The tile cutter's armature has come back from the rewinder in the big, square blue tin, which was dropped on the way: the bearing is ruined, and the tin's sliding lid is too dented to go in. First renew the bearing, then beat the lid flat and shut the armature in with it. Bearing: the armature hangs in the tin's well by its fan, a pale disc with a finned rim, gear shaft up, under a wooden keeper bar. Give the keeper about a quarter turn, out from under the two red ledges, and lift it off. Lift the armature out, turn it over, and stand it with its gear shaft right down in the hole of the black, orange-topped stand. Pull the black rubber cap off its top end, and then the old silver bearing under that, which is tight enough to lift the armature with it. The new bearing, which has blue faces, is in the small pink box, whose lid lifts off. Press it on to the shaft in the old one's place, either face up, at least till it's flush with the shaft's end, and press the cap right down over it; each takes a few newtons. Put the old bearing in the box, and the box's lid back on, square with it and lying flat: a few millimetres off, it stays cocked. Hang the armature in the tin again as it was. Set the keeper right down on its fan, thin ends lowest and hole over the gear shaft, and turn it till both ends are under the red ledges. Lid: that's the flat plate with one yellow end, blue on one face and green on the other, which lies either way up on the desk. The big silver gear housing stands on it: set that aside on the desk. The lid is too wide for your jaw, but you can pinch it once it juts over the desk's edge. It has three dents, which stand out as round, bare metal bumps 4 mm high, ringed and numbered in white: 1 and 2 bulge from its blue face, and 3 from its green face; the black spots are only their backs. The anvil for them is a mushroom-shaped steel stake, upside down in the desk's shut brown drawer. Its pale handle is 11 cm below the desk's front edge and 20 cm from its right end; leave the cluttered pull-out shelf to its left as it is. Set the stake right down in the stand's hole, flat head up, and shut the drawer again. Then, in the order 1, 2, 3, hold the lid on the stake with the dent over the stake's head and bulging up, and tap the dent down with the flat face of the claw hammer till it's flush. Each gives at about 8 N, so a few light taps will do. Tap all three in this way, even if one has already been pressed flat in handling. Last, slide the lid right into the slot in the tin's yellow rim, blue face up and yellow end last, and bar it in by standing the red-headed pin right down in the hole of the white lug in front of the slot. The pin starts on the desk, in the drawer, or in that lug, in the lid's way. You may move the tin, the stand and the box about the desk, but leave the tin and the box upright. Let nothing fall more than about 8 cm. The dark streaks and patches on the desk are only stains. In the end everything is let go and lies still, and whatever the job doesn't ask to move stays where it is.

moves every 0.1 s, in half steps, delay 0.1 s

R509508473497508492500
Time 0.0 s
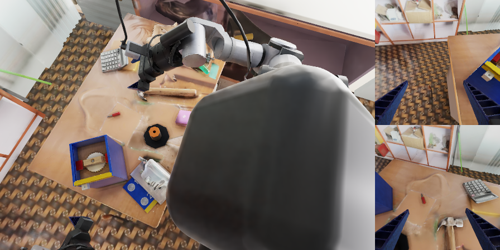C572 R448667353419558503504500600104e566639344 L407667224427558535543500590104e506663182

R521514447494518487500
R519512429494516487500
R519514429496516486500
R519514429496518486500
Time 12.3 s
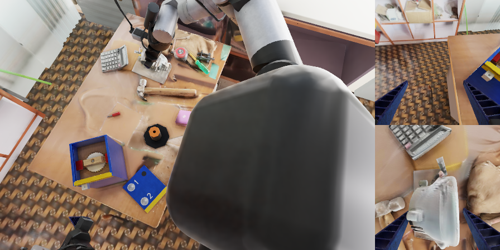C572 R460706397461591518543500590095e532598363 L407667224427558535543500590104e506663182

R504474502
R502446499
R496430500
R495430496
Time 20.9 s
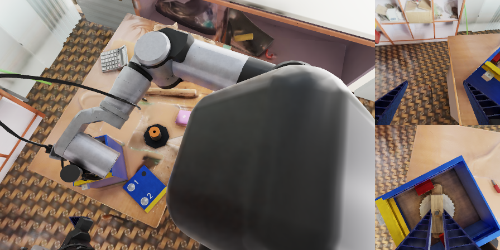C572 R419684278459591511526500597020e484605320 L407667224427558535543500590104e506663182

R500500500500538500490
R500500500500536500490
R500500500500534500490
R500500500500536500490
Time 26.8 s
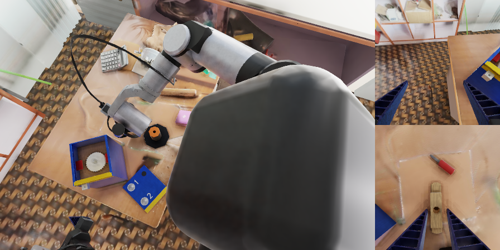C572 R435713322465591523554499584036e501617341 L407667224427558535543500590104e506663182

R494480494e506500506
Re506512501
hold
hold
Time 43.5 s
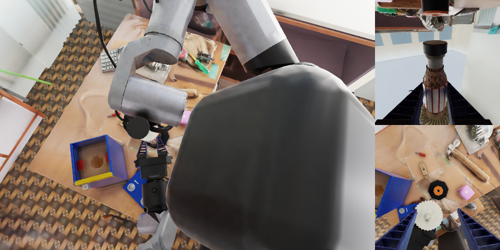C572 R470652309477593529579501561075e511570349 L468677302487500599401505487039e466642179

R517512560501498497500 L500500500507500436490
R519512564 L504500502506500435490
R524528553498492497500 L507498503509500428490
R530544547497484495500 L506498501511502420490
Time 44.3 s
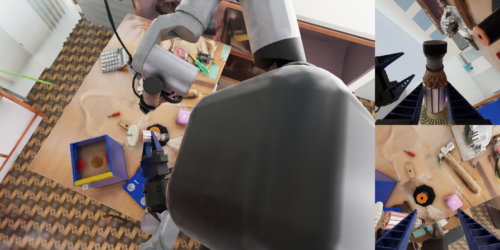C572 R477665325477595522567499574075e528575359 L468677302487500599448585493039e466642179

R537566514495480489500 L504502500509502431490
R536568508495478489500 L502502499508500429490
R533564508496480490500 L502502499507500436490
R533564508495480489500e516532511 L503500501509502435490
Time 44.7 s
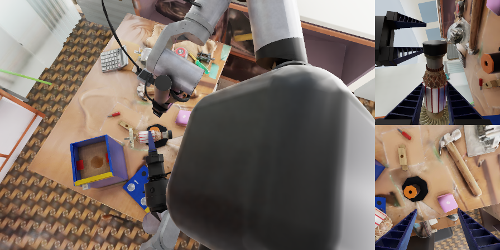C572 R483678327480597516554497584075e532580361 L468677302487500599497600500039e466641179

R534566509494478490500e515534509 L503502501508502429490
R530562507495480492500 L503500501506502435490
R533562508496480490500 L503498501509500435490
R532564506496478490500 L502500499510500433490
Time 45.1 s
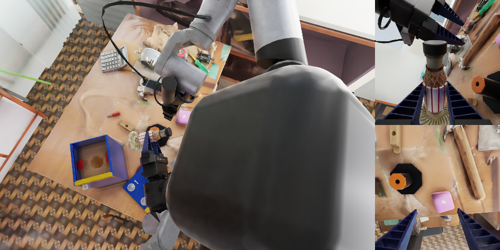C572 R490692328484598509537498593075e534585363 L468677302487499599553584507039e465641178

R531560509496482490500 L502502499507500439490
R520538506496490493500 L502502499502502466490
R518530506497490495500 L503500501504502472490
R517530504497488495500 L503500501505500466490
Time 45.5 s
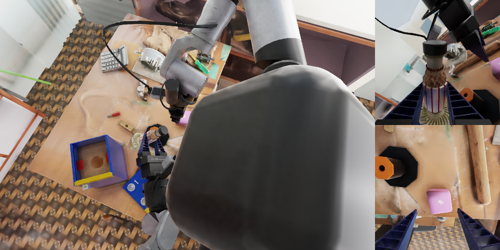C572 R493700329487599505528499596075e534589363 L468677302487500599574566510039e465640178

R518530503499490494500 L502502499503500470490
R514526503500494496500 L502502499501502476490
R511520503499494498500 L502502499502502480490
R509516504499494498500 L503500501502500485490
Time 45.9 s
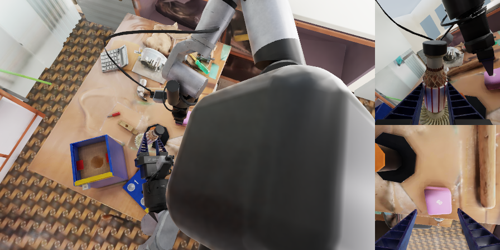C572 R495705330489599503522500598075e533591363 L468677302487500599586549511039e464640178

R509514504501496497500 L503500501501500487490
R509514504501496497500 L503502501501500487490
R510514501498496497500 L503502501500502486490
R510514501498496497500e506514501 L503502501500502486490
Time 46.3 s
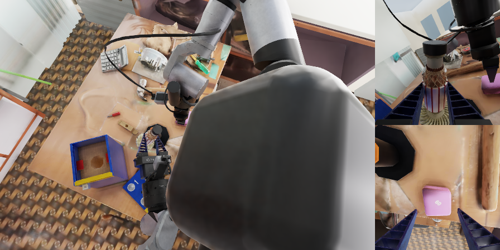C572 R496707330491600502519500598075e533592363 L468677302487500599590541512039e464640177

R508510502e508514502 L503500501500500493490
R503504501 L502500499505500455490
L502502499512500410490
L502502499507502446490
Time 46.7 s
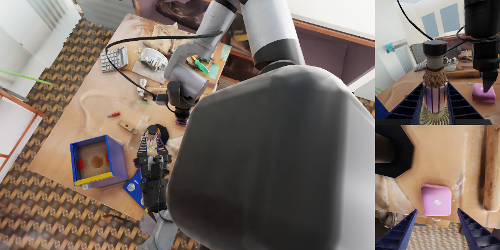C572 R497708330492600501518500598075e534593363 L468677302487500599599502513039e464639177

L500502500501502490490
hold
hold
hold
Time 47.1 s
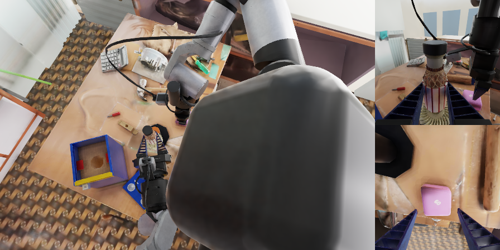C572 R497708330492600501518500598075e534594363 L468676302487500599599500513039e464639178

hold
R502514499 L499508524
R502526496 L495512548
R504526495 L493510561
R504522500 L489510559
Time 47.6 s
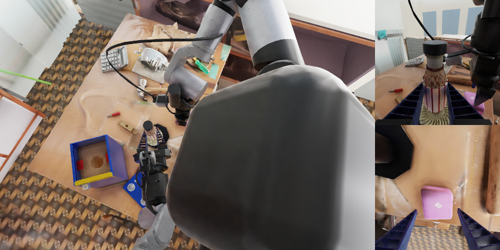C572 R497712329491600502518500598075e533596363 L467679310488500599599500512039e464641183

R503512501 L493506535
R503512501 L497510511
R502518499 L498520501
R504514500 L501520502
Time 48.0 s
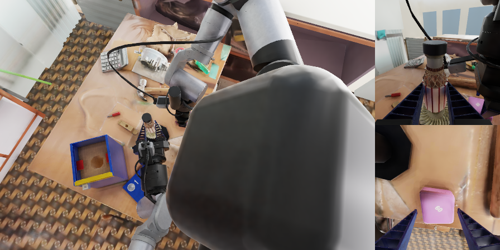C572 R497715329491600502518500598075e532598363 L466680314487499599599500513039e465642189

R503504501 L503522501
R503500501500500500460 L501520497
R503500501500500500460 L501518497
R502492499500500500460 L502518499
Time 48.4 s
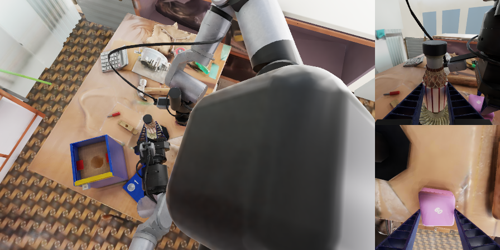C572 R497716329491600502518500598059e532598363 L466684314488500599599500512039e466643191

R502484499500500500460 L500516500
R500482500500500500460 L500514500
R500484500500500500460 L502510499
R498484501 L502510499
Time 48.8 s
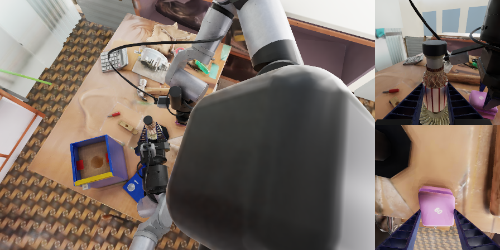C572 R498713329492600502518500598059e533597363 L466686314488500599599500512039e467644192

R497484499 L502510499
R497486499 L502510499
R497490499 L502510499
R498494501 L502508499
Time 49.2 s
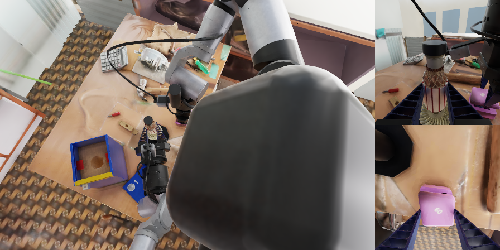C572 R498711329492600502518500598059e533595363 L466687314488499599599500512039e467644192

R498496501 L502508499
L502508499
L502508499
L501508497
L502508496
L501506497
L502506499
L502506499
L502504499
L502504499
L502504499
L502504499
L502504499
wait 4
R472502513 L502504499498500501517
R448504526 L502504499498500501517
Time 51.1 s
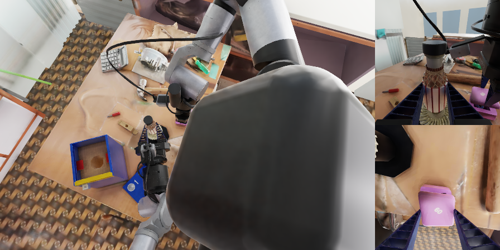C572 R497710330493600501517500599059e532595363 L466687315487499599599500513040e467645193

R439504531 L502502499499500498515
R442504532 L494490501
R437506535 L497492502
R440506533 L497492502
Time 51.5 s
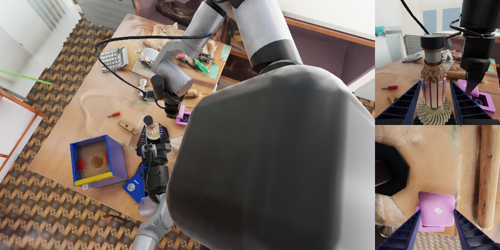C572 R484711337492600501517500599059e527597361 L466689314487501599599499513054e468645192

R445514529 L498494501
R445522529 L498496501
R462534522
R481544512
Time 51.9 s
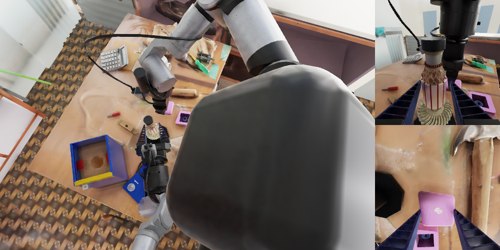C572 R474715342491600502517500598059e522600359 L466688314487500599599499513054e468645192

R499532503e499530494
R505524504e503524498
R501524502
R502516499500500500515
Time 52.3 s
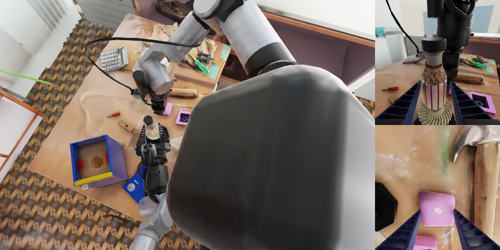C572 R474721342491600501518500598059e521605358 L466688314487500599599499513054e467645192

R501506502500500500515
R501502502500500500512
hold
R503504501
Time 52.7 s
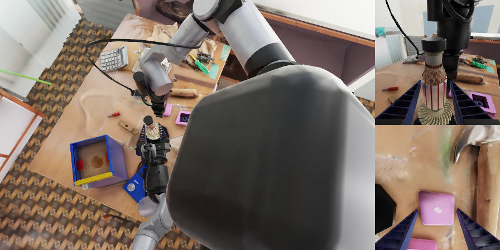C572 R473722342491600502517500598072e521605358 L466688314487500599599499513054e467645192

R503504501
hold
R500488500
R500478500
R499476498
R498480497
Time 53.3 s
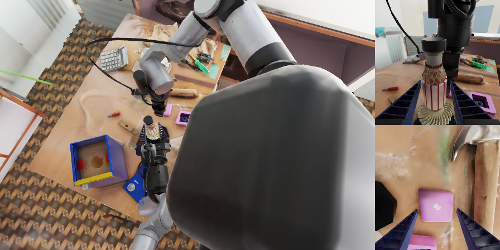C572 R474719342492600502517500598072e521604358 L466688314487500599599499513054e467645192

R499484498
R497486499
R497486499
R497484499
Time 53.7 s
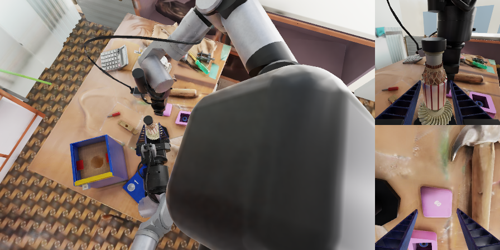C572 R474716342492600502517500598072e522602359 L466688314487500599599499513054e467645192

R498486501
R497492499
hold
hold
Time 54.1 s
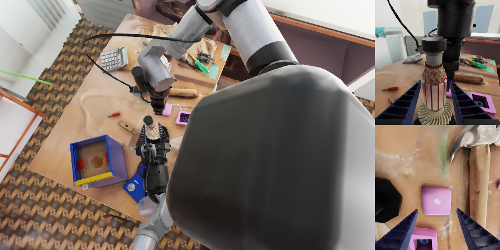C572 R474715342492600502517500598072e523601360 L466688314487500599599499513054e467645192

hold
R515490490500514500460
R530484484500530500460
R537486479500532500467
R538490478501532502487
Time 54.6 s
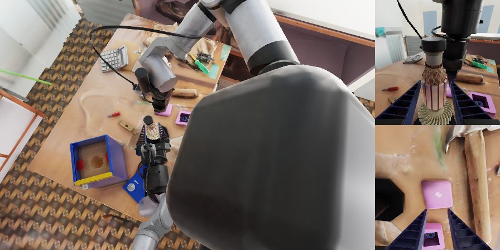C572 R478712340492600503535500594030e525599361 L466688314487500599599499513054e467645192

R540494477500532500500
R540498477500532500500
R539500480500534500500
R541502479500532500500
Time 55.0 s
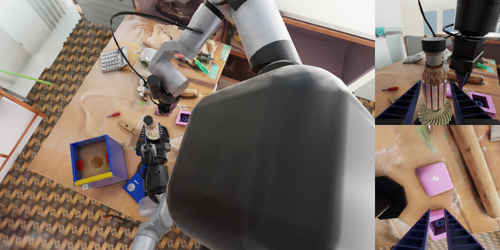C572 R487711335492600506561500579026e529598362 L466688314487500599599499513054e467645192

R523502488500518500500
R520502487500516500500
R523502488500522500500
R528504487499518498500
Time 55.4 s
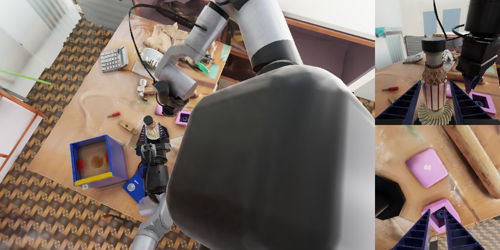C572 R491712332493600507571500571026e531598362 L466688314487500599599499513054e467645192

R514502496500510500500
R511500495500508500500e513510501
R513500494500510500500e513510501
R514502492500512500500
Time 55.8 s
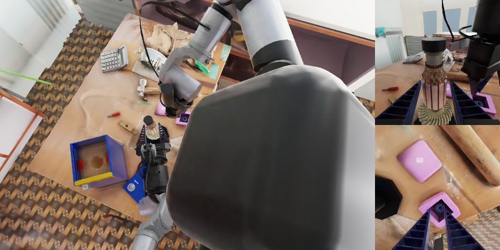C572 R494712331494600508576500565026e533599363 L466688314487500599599499513054e467645192

R513502494501512502500
R513502494500510500500
R515502493500510500500
R508500497500506500500
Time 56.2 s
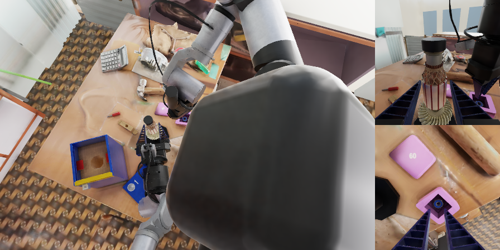C572 R497712330494599508582500558026e535600363 L466688314487500599599499513054e467645192

R504500500
hold
hold
hold
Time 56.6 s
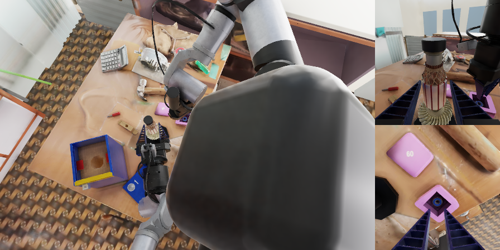C572 R497712329494599508582500557026e535601363 L466688314487500599599499513054e467645192

R500514500
R502524499
R502524496
R504520500
R504518500
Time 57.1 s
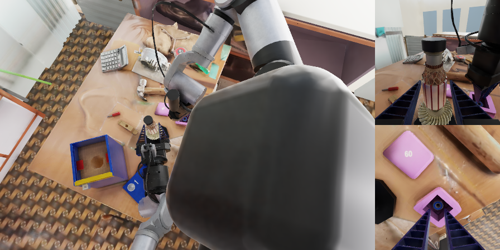C572 R497716329494599508582500558026e534603363 L466688314487500599599499513054e467645192

R504516500
R503516498
R502516499
R504516500
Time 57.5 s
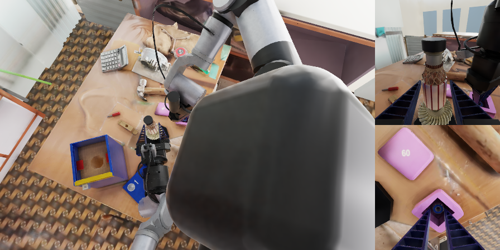C572 R497719329494599508582500557026e533605362 L466688314487500599599499513054e467645192

R503512501
R503506498
R503504498
R503504498500500500475
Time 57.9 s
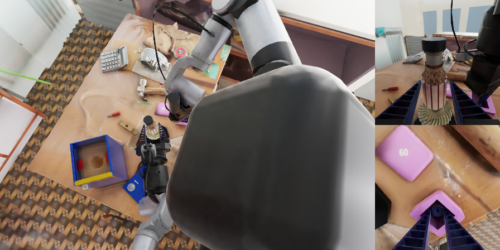C572 R497720330494599509582500557026e533606362 L466688314487500599599499513054e467645192

R503502498500500500475
R504502500500500500480
R504502500500500500480
R503502498499500498480
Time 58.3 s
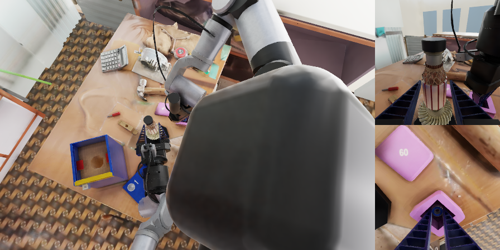C572 R497720330493599509582500557021e533606362 L466688314487500599599499513054e467645192

R500500500500500500490
hold
hold
hold
